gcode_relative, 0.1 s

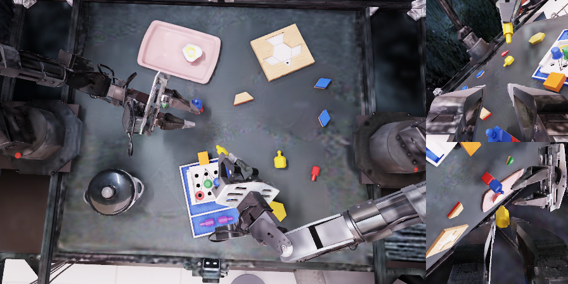R -51 -23 155, 66 48 -58, 4 75 66, 16. L 45 57 117, -27 -94 -20, -72 34 -60, 29. Camera -104 4 708, 15 1 -99, 4 -100 0

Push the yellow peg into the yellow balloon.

T1 G91 G1 X-6.2 Y0.6 Z-0.9 A-2.3 B3.3 C-0.5 S1.4
T2 G91 G1 X0.0 Y0.0 Z0.0 A0.0 B0.0 C0.0 S29.3
